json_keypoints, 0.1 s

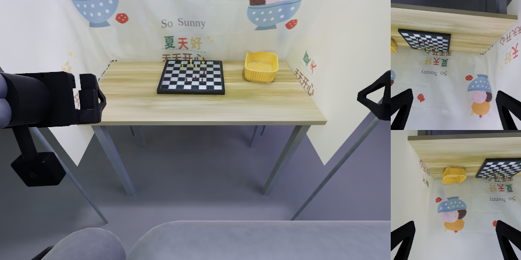R 323 -264 355, 80 -2 -59, 3 100 1, 89. L 322 263 343, 78 0 -62, -4 100 -4, 89. Base. Camera 61 60 542, 70 0 -71, 0 -100 0
{"right": {"points": [226.3, -262.5, 425.8, 321.4, -318.9, 354.1, 324.3, -209.9, 355.1]}, "left": {"points": [228.3, 262.4, 417.4, 320.4, 317.1, 340.6, 324.5, 208.4, 345.2]}, "base": [0.0, 0.0, 0.000]}

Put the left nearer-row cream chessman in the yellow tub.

{"base": [2.0, 0.0, 0.000]}
